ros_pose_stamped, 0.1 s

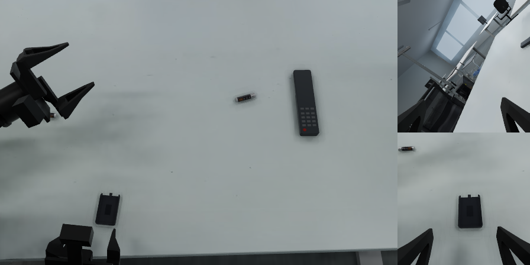R 327 4 59, 48 68 -55, 78 -62 -8, 68. L 449 243 173, 99 -8 15, 6 -64 -77, 78. Camera 404 -213 805, 22 34 -91, 83 -55 0
right_pose: {position: {x: 0.3266, y: 0.0041, z: 0.0594}, orientation: {x: -0.802, y: -0.365, z: -0.409, w: 0.237}}
right_gripper: {position: 0.0676}
left_pose: {position: {x: 0.4486, y: 0.2430, z: 0.1731}, orientation: {x: -0.578, y: 0.305, z: -0.696, w: 0.298}}
left_gripper: {position: 0.0781}

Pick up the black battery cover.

right_pose: {position: {x: 0.3330, y: 0.0075, z: 0.0574}, orientation: {x: -0.800, y: -0.366, z: -0.413, w: 0.236}}
right_gripper: {position: 0.0669}
left_pose: {position: {x: 0.4505, y: 0.2408, z: 0.1795}, orientation: {x: -0.564, y: 0.310, z: -0.702, w: 0.305}}
left_gripper: {position: 0.0775}
